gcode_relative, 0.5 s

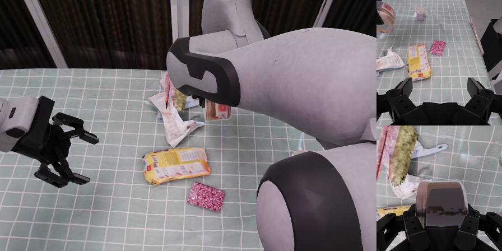R 584 -117 156, -2 -1 -100, 16 -99 1, 58. L 380 148 208, -1 -71 -70, -100 0 2, 85. Camera 84 -80 887, 50 3 -86, 7 -100 0

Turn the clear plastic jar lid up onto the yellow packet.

T1 G91 G1 X-56.2 Y46.7 Z0.9 A-0.1 B-0.3 C-3.1 S18.4
T2 G91 G1 X21.6 Y-29.0 Z-27.2 A-13.8 B-0.6 C0.7 S84.9
